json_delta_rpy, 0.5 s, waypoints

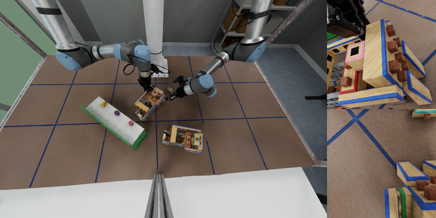R 404 -70 172, 3 -4 -100, 64 77 -1, 26. L 473 81 160, -9 -66 -74, -71 57 -42, 0. Camera 857 1 809, -41 7 -91, 6 100 5

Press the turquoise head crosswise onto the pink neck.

{"right": {"position": {"x": 0.2, "y": 1.8, "z": 69.8}, "rotation": {"roll": 0.2, "pitch": -0.1, "yaw": 0.0}}, "left": {"position": {"x": 4.1, "y": 29.7, "z": 7.0}, "rotation": {"roll": 3.6, "pitch": 4.2, "yaw": 14.1}}}
